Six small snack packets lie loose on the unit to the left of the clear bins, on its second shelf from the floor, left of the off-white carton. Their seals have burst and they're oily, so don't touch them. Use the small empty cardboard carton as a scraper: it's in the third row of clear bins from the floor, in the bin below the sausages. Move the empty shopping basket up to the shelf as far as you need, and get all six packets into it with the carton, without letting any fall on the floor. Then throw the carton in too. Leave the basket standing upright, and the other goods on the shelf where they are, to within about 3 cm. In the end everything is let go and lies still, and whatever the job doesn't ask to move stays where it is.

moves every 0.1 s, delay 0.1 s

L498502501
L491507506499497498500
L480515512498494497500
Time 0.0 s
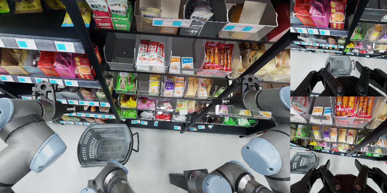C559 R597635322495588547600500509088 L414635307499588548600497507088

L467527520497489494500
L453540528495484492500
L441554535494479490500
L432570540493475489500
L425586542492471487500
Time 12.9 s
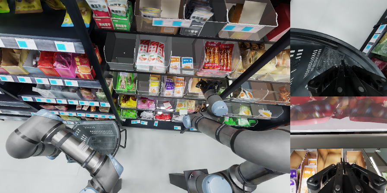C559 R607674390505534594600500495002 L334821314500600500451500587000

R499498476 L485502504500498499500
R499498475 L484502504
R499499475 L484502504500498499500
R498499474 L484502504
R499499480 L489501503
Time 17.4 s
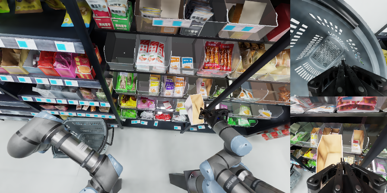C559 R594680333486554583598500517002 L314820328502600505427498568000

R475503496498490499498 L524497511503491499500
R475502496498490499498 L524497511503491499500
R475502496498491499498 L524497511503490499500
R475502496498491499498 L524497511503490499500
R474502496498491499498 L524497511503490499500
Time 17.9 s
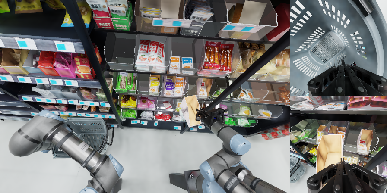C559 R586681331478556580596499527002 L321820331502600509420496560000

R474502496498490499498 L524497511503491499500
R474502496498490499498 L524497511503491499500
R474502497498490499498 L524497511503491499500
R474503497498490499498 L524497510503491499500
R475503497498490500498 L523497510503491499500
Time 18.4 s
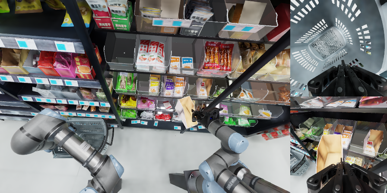C559 R579682330471558576593499537002 L328819334502599512415495552000

R475503496498490500498 L523497510503490499500
R475503496498491500498 L523497511503490499500
R474502496498491499498 L524497511503490499500
R474502496498491499498 L524497511503491499500
R474502496498490499498 L524497511503491499500
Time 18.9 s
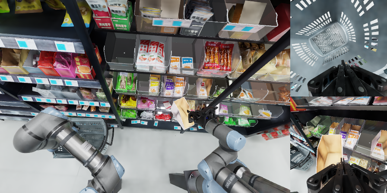C559 R571683329464560572589499545002 L335818337501599515410495543000

R475502496498490499498 L523497510502491499500
R480502497498492499498 L518497508502493499500
R482502498498493499498 L513498511502494499528
R484502498499494500498 L509498513502495499528
R485501498499494500498 L506498515502495499528
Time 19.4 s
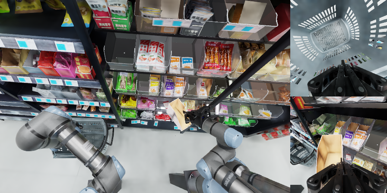C559 R565684328459562567585499553002 L340818340501598517407495536000

R485501498499495500498 L504499516503495499528
R486501498499495500498 L502499516503496499512
R487501498499495500498 L502500514502496499500
R488501498499495499498 L503501513502496499500
R489501498499496499498 L503501512502497499500
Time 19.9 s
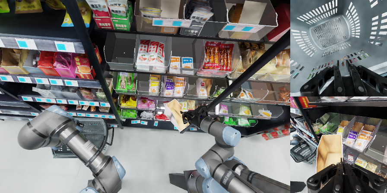C559 R561684328455563564582500557002 L340817345501598520405494531028

R490501498499496499498 L503501511502497499500
R491500499499497500498 L502501510501497499500
R492500499 L502501509
R493500499500497500498 L502501508501498499500
R493500499 L503502507
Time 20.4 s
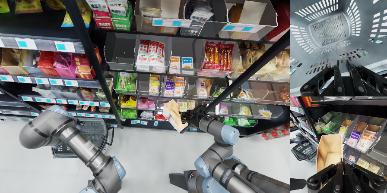C559 R559685327454564562580500560002 L340817348501598522404495528028

R494500499 L503502506
R494500499500498500498 L503502505501499499500
R495500499 L502501505
R495500499 L502501505501498499500
R495500499500498500498 L502501505
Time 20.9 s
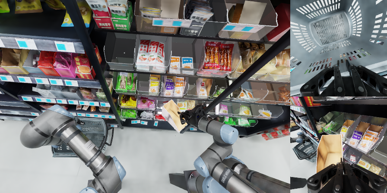C559 R557685327453564561579500562002 L341817349501597523404495527028

R495500499 L502501505
R496500499 L502501504
R496499499500498500498 L502501504
R496499500 L502502504501499499500
R496499500 L502502504
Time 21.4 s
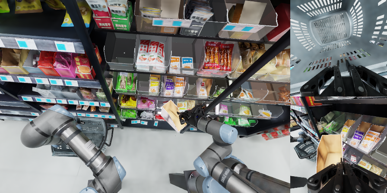C559 R556685327452564560578500563002 L341816351501597523403495525028

R496500500499498500498 L503502504
R496500499 L502502504
R497500499 L502501503
R498500499 L502501503
L502501503
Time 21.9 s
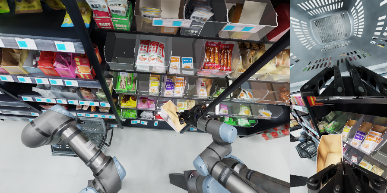C559 R555685327451565559577500564002 L341817351502597524403496524028

L502501503
L502501503
L502501503
L503500503
L503500503
L502496501501499500500
L502484496502499499500
L501465487503498497500
L501442476504497495500
L503420462506496493500
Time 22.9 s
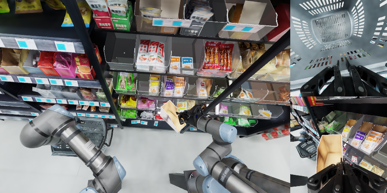C559 R555685327451565558577500564002 L341812350503597525403497523028

L510401450507495491500
L519386440509494490500
L518409451507495492500
L528404445509494492500
L540402439510493492500
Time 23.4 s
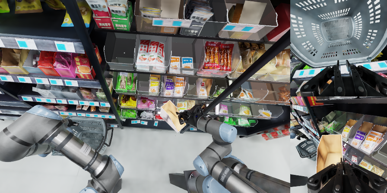C559 R555685327451565558577500564002 L344783335509594533402503518028

L555396432512492491500
L547418445510493493500
L558420444511493493500
L567426445511492493500
L578429445512492493500
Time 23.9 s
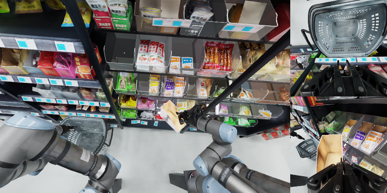C559 R555685327451564559577500564002 L359756318513589544401510511028

L585435448513491493500
L585445454513492494500
L579458463512492495500
L567470472510494496500
L550480481507495497500
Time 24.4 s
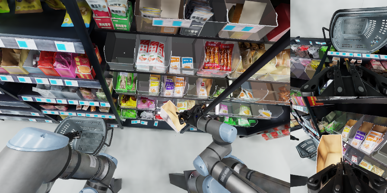C559 R555685327451564559577500564002 L383738304514581556401515504028

L533489489505497498500
L520494494503498499500
L511497497
L506499499
L503500499
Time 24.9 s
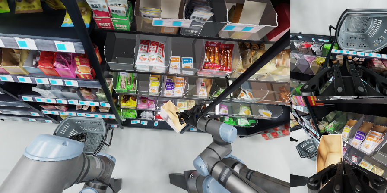C559 R555685327451564559577500564002 L390735301514579560401516502028

hold
hold
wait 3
R497499502
R487498506500498500498
R472496513500495500498
